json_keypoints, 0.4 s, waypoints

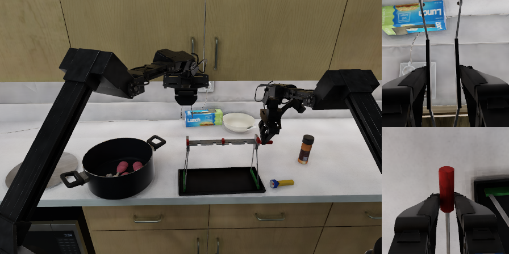R 590 -262 109, 5 0 -100, -100 8 -5, 14. L 648 34 288, 67 -1 -74, 1 100 0, 31. Camera -189 44 591, 88 -3 -47, -3 -100 0
{"right": {"points": [584.8, -261.4, 229.0, 607.1, -263.1, 109.9, 573.7, -260.4, 108.4]}, "left": {"points": [567.0, 34.8, 376.7, 648.2, 59.8, 288.1, 647.4, 8.4, 287.9]}}

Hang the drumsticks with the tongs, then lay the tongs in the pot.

{"right": {"points": [532.4, -391.3, 265.5, 571.8, -386.9, 151.8, 552.4, -385.8, 146.9]}, "left": {"points": [498.0, 75.6, 381.0, 568.3, 99.8, 283.7, 568.3, 52.1, 283.6]}}
